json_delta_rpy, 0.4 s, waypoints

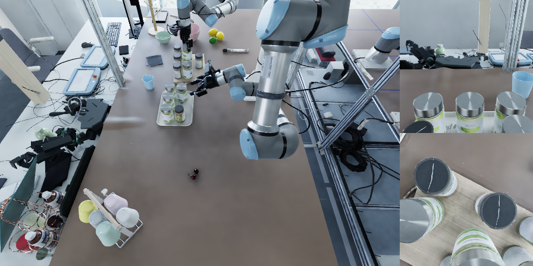R 516 -202 177, -1 -1 -100, 53 -85 0, 65. L 464 208 176, 91 1 -42, 1 -100 0, 86. Camera 363 1110 1018, 3 -57 -82, -100 -4 -1

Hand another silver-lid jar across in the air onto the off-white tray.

{"right": {"position": {"x": 1.5, "y": 0.6, "z": 45.4}, "rotation": {"roll": 0.1, "pitch": -0.1, "yaw": 6.4}, "grip": 0.28}, "left": {"position": {"x": 0.4, "y": 0.0, "z": 1.0}, "grip": 0.97}}
